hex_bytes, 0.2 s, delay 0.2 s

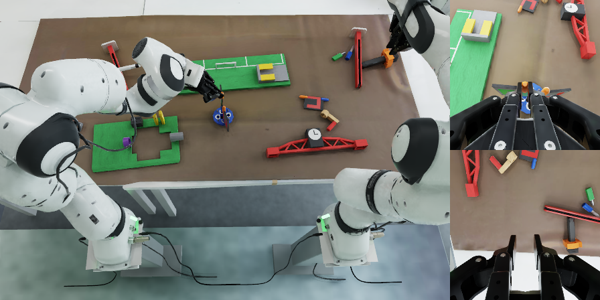R 513 770 700, 0 100 0, -8 0 100, 24. L -26 946 654, 62 78 9, 19 -4 -98, 11. Camera 1089, -1 91 42, 100 1 0

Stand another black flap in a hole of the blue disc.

800800800800800800B827FF7F8800800800800FF6
